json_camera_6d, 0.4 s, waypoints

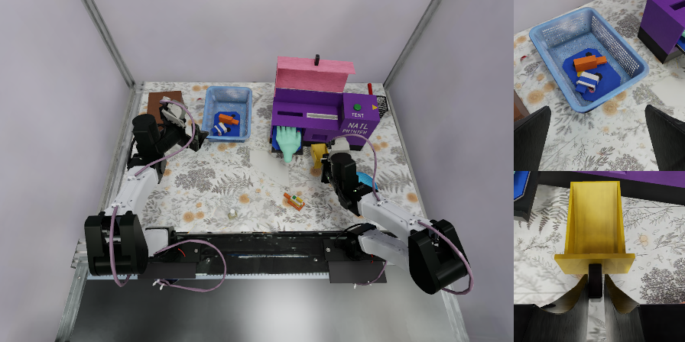R 245 -14 989, -8 -52 85, 100 -7 5, 12. L -204 -146 899, 53 -62 58, 84 49 -24, 92. Camera 940, 2 -47 -88
{"right": {"position": [0.245, -0.014, 0.989], "rotation": [-0.033, -0.853, -0.520, 0.997, -0.068, 0.048], "gripper": 0.012}, "left": {"position": [-0.204, -0.146, 0.899], "rotation": [0.133, -0.613, -0.779, 0.835, 0.492, -0.245], "gripper": 0.092}}

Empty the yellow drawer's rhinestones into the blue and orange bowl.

{"right": {"position": [0.245, -0.026, 0.984], "rotation": [-0.012, -0.827, -0.562, 0.998, -0.047, 0.048], "gripper": 0.000}, "left": {"position": [-0.204, -0.146, 0.899], "rotation": [0.137, -0.617, -0.775, 0.839, 0.488, -0.241], "gripper": 0.092}}
